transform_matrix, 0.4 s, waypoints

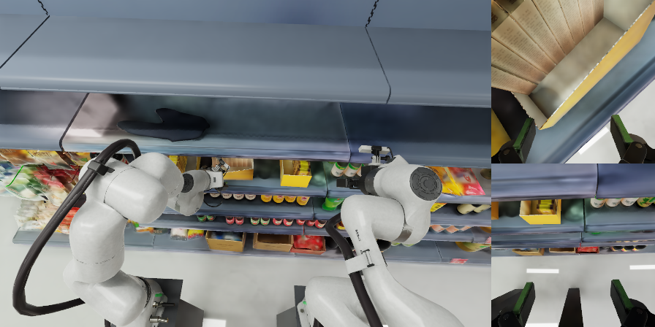R 346 -403 388, 48 2 -88, 1 -100 -2, 85. L 536 101 67, 56 -24 -80, -61 -77 -19, 85. Camera -85 -46 1133, 55 2 -83, 5 -100 1
right matrix: 0.875 0.012 0.484 0.346 0.002 -1.000 0.022 -0.403 0.484 -0.018 -0.875 0.388; gripper: 0.085
left matrix: 0.563 -0.611 0.556 0.536 -0.594 -0.767 -0.242 0.101 0.575 -0.194 -0.795 0.067; gripper: 0.085

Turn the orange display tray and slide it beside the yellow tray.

left matrix: 0.558 -0.620 0.552 0.555 -0.598 -0.761 -0.251 0.087 0.576 -0.191 -0.795 0.056
